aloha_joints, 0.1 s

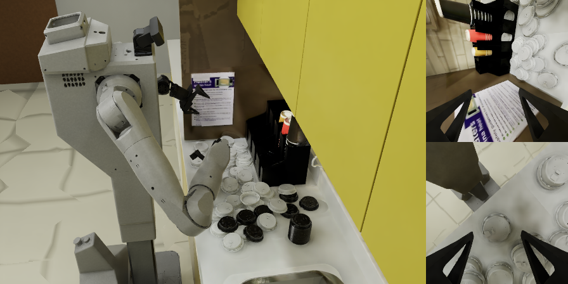R joints -39 -44 75 117 17 -17 78, 312 -26 71, -28 25 -93, 67 75 0, 89. L joints -36 49 0 -158 -67 45 55, 335 232 300, 84 0 -55, -55 0 -84, 89. Camera 126 -1529 1305, 12 82 -56, 99 -15 0
[-0.623, 0.862, -0.007, -2.754, -1.173, 0.788, 0.968, 0.99, -0.683, -0.774, 1.310, 2.040, 0.303, -0.302, 1.361, 0.99]

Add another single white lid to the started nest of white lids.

[-0.623, 0.862, -0.007, -2.754, -1.173, 0.788, 0.968, 0.99, -0.675, -0.769, 1.321, 2.023, 0.312, -0.288, 1.348, 1.00]
